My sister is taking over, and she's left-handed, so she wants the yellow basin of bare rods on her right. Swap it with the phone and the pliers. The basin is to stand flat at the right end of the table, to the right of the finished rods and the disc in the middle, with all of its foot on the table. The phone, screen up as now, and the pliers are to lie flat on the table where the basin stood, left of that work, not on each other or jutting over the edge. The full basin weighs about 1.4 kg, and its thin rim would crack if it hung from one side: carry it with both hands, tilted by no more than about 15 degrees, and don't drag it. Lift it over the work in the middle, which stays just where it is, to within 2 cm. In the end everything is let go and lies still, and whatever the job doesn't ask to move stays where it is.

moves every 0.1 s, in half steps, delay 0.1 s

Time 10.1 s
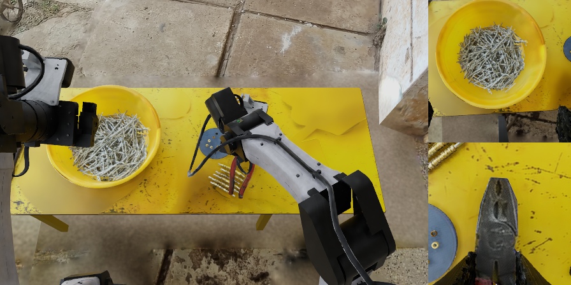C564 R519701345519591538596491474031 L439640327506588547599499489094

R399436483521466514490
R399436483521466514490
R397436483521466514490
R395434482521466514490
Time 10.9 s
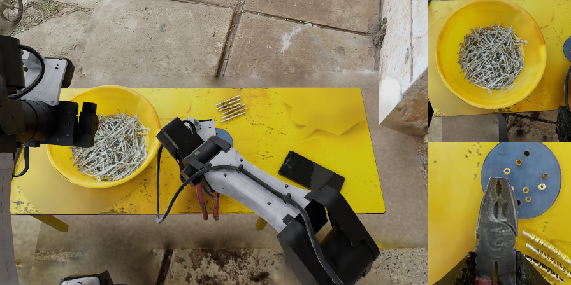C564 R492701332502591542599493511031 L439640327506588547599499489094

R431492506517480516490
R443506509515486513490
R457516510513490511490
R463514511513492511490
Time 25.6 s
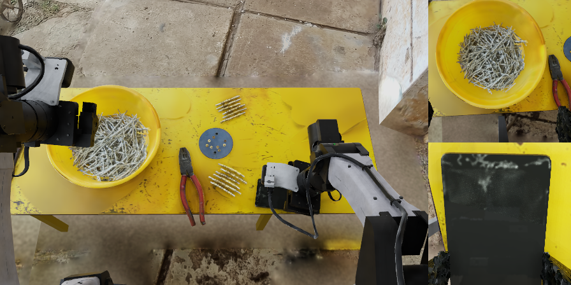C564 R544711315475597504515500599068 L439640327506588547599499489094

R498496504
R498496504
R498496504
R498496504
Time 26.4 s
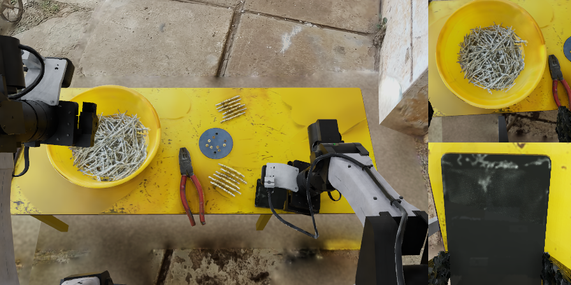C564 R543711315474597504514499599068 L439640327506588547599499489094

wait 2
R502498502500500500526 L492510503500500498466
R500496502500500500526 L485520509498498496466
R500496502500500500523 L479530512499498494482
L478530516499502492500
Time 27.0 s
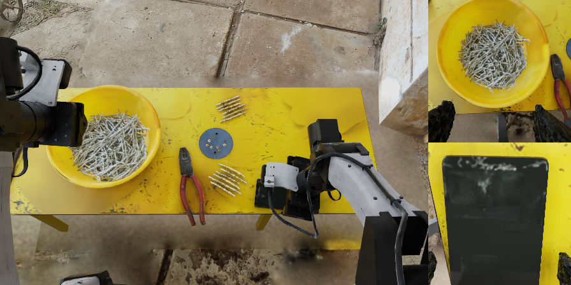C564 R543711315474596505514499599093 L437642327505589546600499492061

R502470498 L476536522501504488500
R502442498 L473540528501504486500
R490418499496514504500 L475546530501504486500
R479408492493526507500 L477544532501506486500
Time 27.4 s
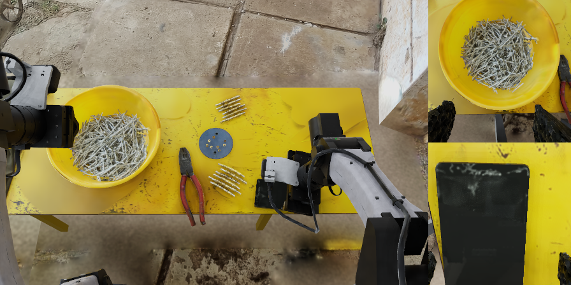C564 R543705319473596508514496599093 L431649329508590544600493496061

R480428480489528509500 L485530527503508488500
R457448482483536510500 L481532528503506488500
R441462491481546514500 L477540528503506486500
R421470505480554516500 L471550529501504484500
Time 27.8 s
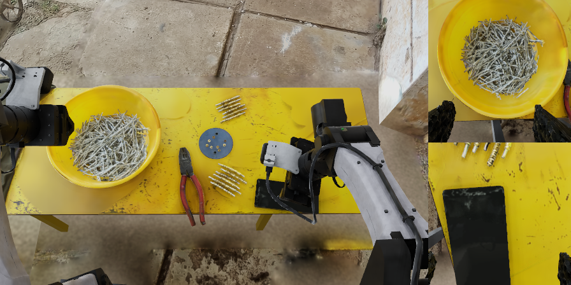C564 R537695321470595511527498596093 L427654332512589543599488496061

R416476514482560516500 L469554531500504482500
R443486511485548513500 L482536526501506486500
R442492521487550513500 L482534526503506486500
R437494532489554513500 L480538524503506486500
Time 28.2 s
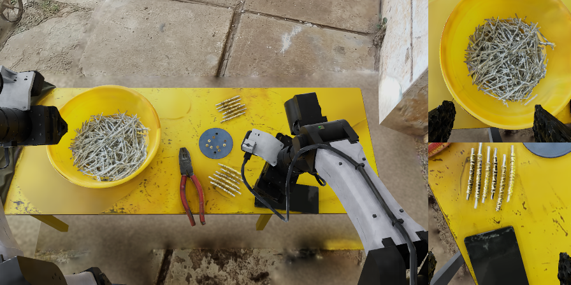C564 R527691322465593511547507588093 L422661335517589542598482498061

R445496531493544511500 L484534519501504486500
R438494539495546512500 L482542520499504486500
R436494544495552514500 L480542522501504484500
R446494539497542512500 L484536517501504486500
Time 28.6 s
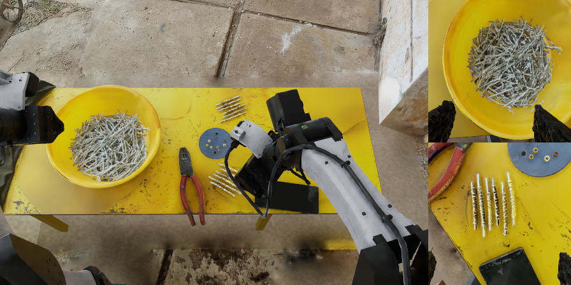C564 R517690325463592514562514577093 L417666337521589541598478499061

R440494543497546512500 L480542518501504484500
R435492548497552512500 L480542520501504484500
R446494543499544508500 L486534517501504486500
R441494547499548508500 L482540516499504486500
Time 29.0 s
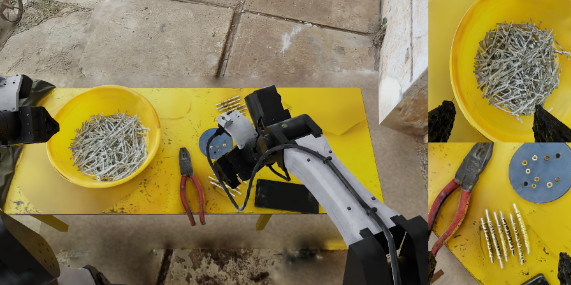C564 R506689329459590517573521565093 L413672340525588540596473500061

R441494551499554510500 L480540518501504484500
R453494550501546508500 L485534515501504486500
R445494549501548508500 L484532517501502486500
R441492555501554510500 L486526519503504486500
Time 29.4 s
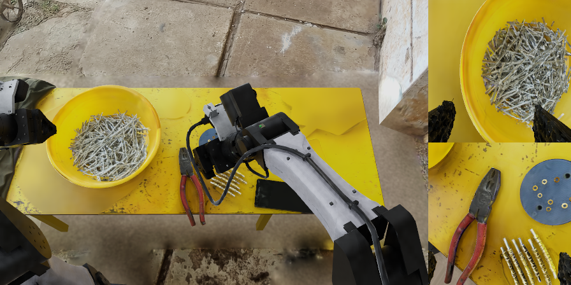C564 R498688332459589521583526550093 L409678341528588539595469501061

R449492550503544506500 L491518515503504486500
R443492551503548508500 L484522517503502486500
R443492555501552510500 L482516520505502488500
R451492552503546508500 L484510521507502491500
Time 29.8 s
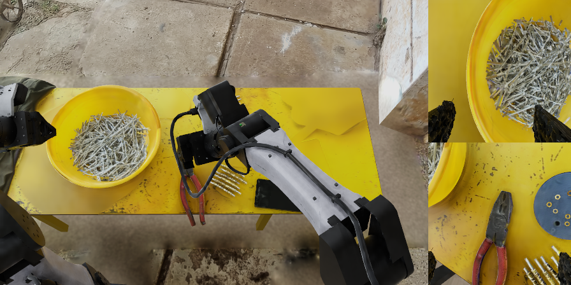C564 R490687336459588525588531536093 L407683342532587537594465503061

R453494548503544508500 L486508519507502491500
R460494545503544506500 L491504515507502491500
R460494547503542506500 L493502515507502491500
R462496543505538507500 L493502513505504492500
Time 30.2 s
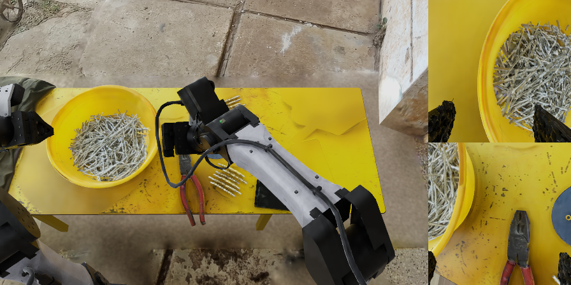C564 R481686340460587530592536518093 L405685344533586538593463503061

R477498536506530505500 L497500512505504492500
R483498535506526503500 L497500510505504492500
R483496535508524503500 L497502508505502492500
R481498532508522501500 L495502508505502492500
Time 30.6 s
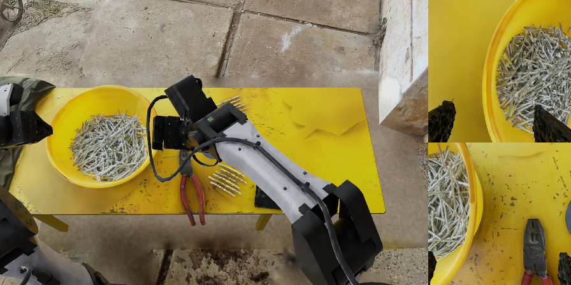C564 R477685342461586533592538509093 L404686344534586538593462503061

R479500528506520501500 L495502510505502492500
R479500528506520501500 L497504510505502492500
R483502529506520501500 L497504512505502492500
R488504525506518499500 L497502510505502492500
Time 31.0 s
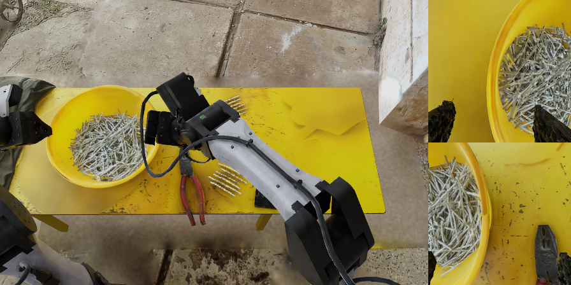C564 R474684344461585535592540505093 L403687344534586538592462503061

R494506522506514499500 L497500508505502492500
R496506520506512497500 L499496508505502492500
R498504518506512497500 L499496508505502492500
R498504518506510497500 L501496508505502492500
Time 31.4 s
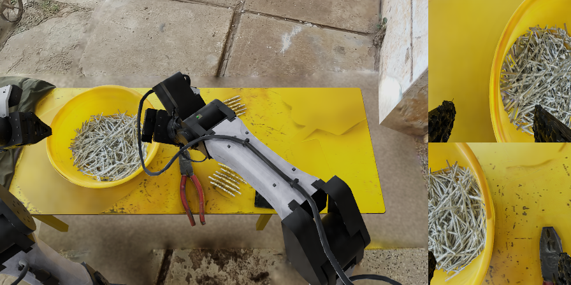C564 R473684345462585536591540502093 L403688345534586538592462503061

R501506516506510497500 L501496508505502492500
R501506516506510497500 L502498504503502494500
R499506514506508497500 L502496502
R497502514506506499500
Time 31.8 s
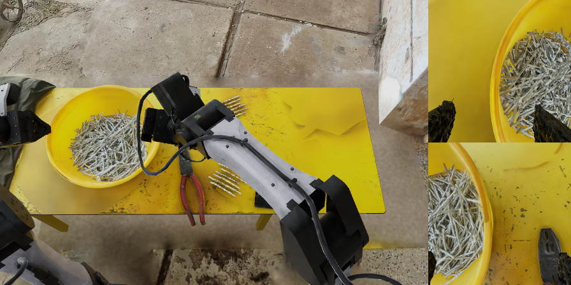C564 R474685345464586537592539500093 L403687346536584540592460502061

R497498512
R497494510
R497494506 L502502496
R498496502 L502502496
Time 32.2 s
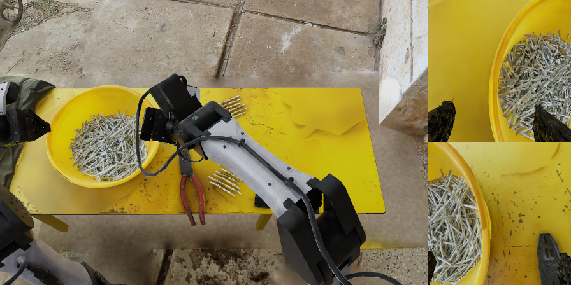C564 R473686347465585540592538499093 L403687346537584540591460501061

L502502496
L502502496
L502502496
R486516503500498500460 L510522505498500498490
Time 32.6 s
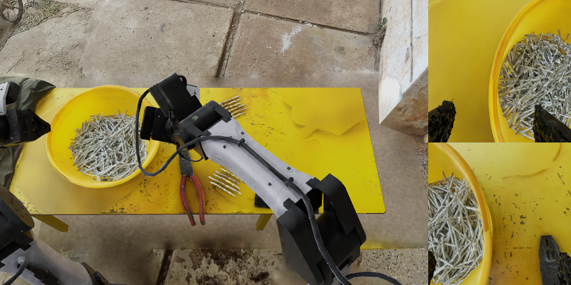C564 R473685347465585540592539499093 L403687346537584540591460501061

R469532507500498500460 L515538513498500498490
R469532507498498500476 L515538513498500500494
R473538510 L517546514
R483534512 L518544520
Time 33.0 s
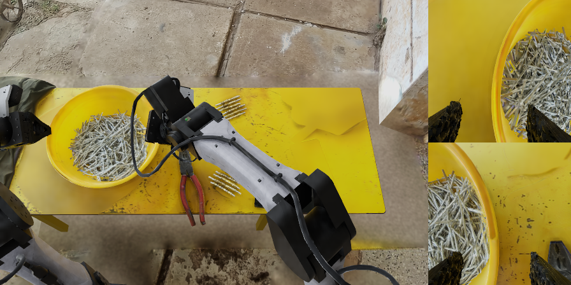C564 R469690348465585539592538500051 L403691346538584539591458502051

R484530517 L520544520
R485530515 L518542520
R489522511 L513534515
R489516509 L511528515
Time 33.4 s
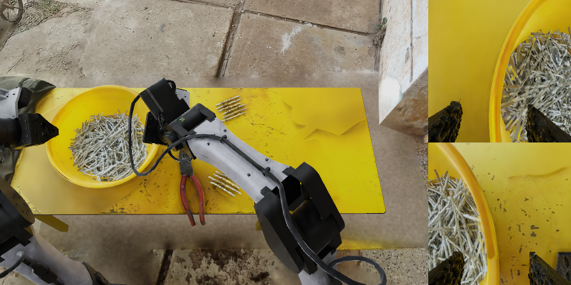C564 R467694350465585539592538499051 L405695348538584539591458501051

R491514509 L511528513
R489516509 L513530511
R491520507 L515532509
R491522505 L515532509
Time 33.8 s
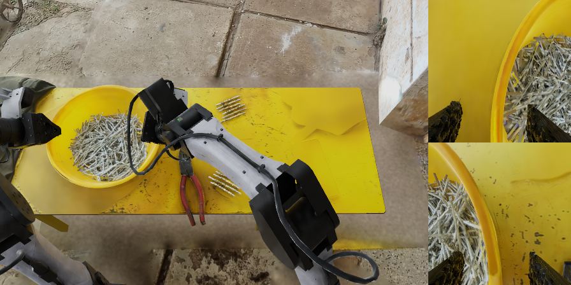C564 R466696352465585539592539500051 L406697350538584540591458501051

R493518505 L513528509
R494512503 L511524507
R496508502 L510520505
R498506500 L510518503
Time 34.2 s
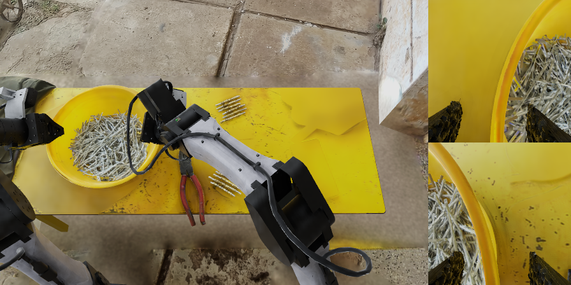C564 R465698352465585539592539499051 L406698350538584540591458501051

R498506500 L510518501
R498506498 L510518501
R498506498 L508514501
R498506498 L502508502
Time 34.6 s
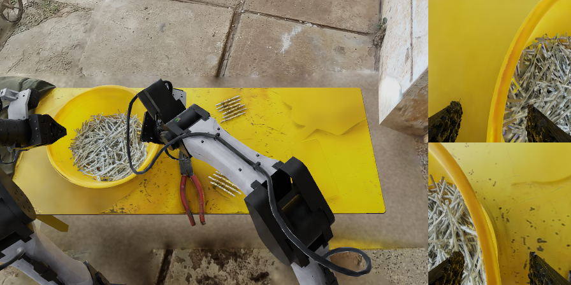C564 R465698352464585540592539499051 L408700351539584539591458501051

R498506498 L496504502
L496502500
L498502498
hold
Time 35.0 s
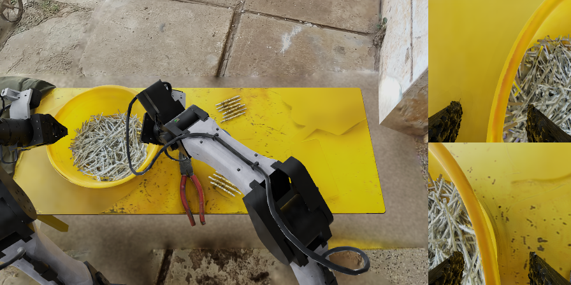C564 R465699352465585539592539499051 L407700351537584539591459502051

hold
hold
hold
R500500500500500500460 L500500498500500498460
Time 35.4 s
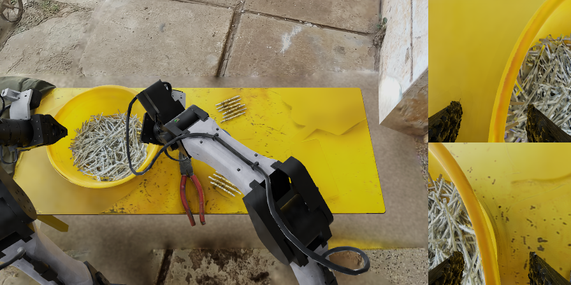C564 R465699352465585539592539499051 L407701351537584539591459502051

R502500500500500500460 L500500498500500498460
R502500500500500500469 L500500498500500498469
R504500500500502500488 L496502500500500502488
R506500501500502500491 L494502497502502504492
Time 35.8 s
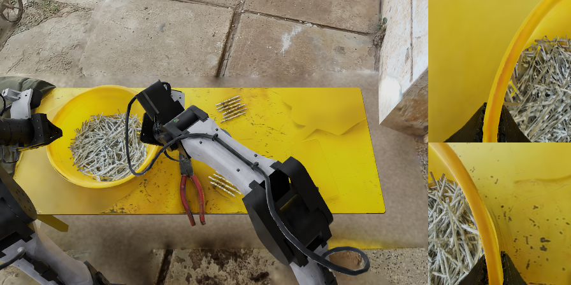C564 R464698352464585539592539500010 L408700351538584539590457503009

R506502501500502500491 L494502497502502504492
R506502501500502500491 L494502497502502504492
R506502501 L496502498
R506502501
R504502500
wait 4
R502480500 L500480500
R502458500 L500458500
R504422498 L500422500
R504388498 L498386502
R534364505 L527362509504504504492
R565350516510502501491 L558346519512504505492
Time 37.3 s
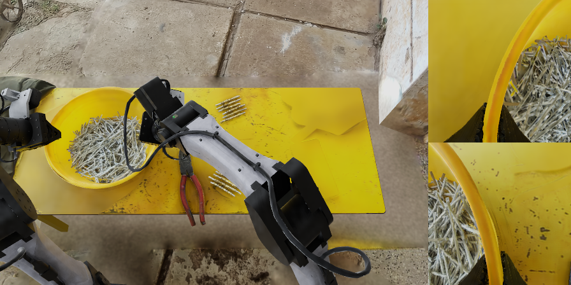C564 R464695350465587535592538499010 L408697349539585535590457506009

R565374518512502501491 L557370517514502503492
R585386516512502501491 L577384517516500503492
R591398518516500501491 L583392518520500504492
R601408519518500504491 L593400519522500506492
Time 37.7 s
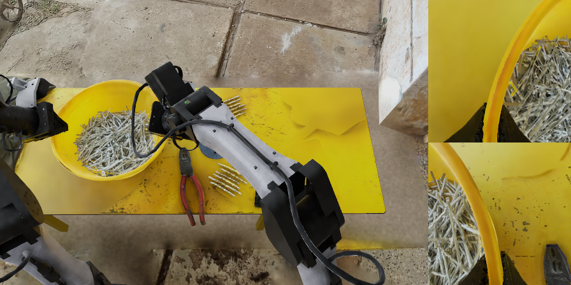C564 R473688351465588532593538496010 L417691351539587531590457506009

R579416517518500502491 L571412517522500504492
R578422521520498502491 L571418519522498504492
R580426525522498502491 L574422521524498504492
R596428527522498504491 L588422522524498504492
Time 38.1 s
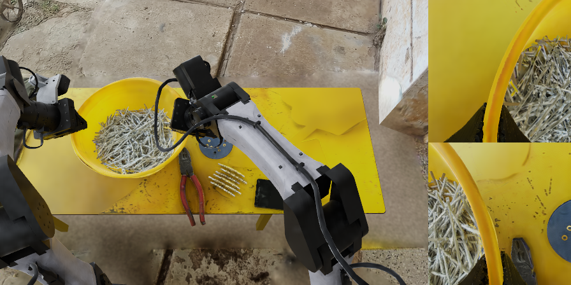C564 R485688351466589530593537495010 L429690350539587529590457507009

R576422529524500502491 L568416526526498504492
R573418533526500502491 L568414530528498505492
R577420533526498502491 L570416528528498505492
R594426529524498504491 L586420526526498504492
